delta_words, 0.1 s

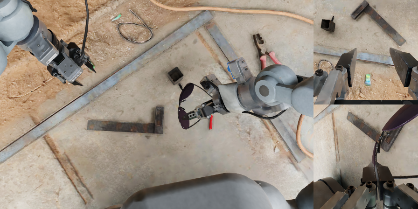R 76 1303 182, -68 72 -17, 62 68 40, 3. L -178 1202 272, 43 88 -22, -70 16 -70, 45. Camera 1451, 0 99 17, 100 0 0

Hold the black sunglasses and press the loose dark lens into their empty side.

R left 9 down 3 near 9 tipnear 4 cw 8 tipright 2 close 3 L right 2 up 2 away 2 tipaway 0 open 1
